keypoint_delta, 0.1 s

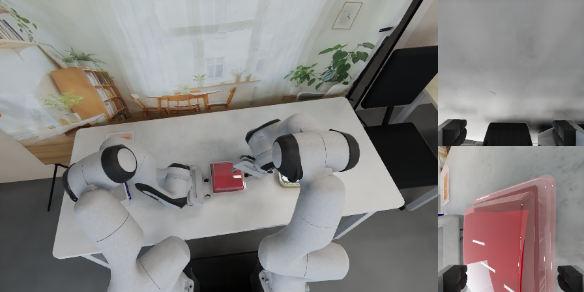R 80 1117 583, -71 70 -5, 70 71 6, 78. L -82 1164 527, 78 62 8, -11 1 99, 74. Camera 1182, -2 83 55, 100 2 0

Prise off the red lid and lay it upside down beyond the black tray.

R502499500502504501496498499 L500500500499500504500500495
